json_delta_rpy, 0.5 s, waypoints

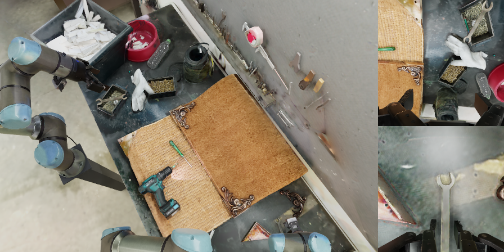R 711 -587 14, 0 0 -100, 94 -34 0, 28. L 376 360 422, 48 -2 -88, -1 100 -3, 88. Camera 392 -245 1210, 19 30 -93, 84 -55 0

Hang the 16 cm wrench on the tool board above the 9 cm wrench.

{"right": {"position": {"x": 5.5, "y": 10.9, "z": 68.4}, "rotation": {"roll": 3.0, "pitch": -0.5, "yaw": 0.3}, "grip": 0.00}}
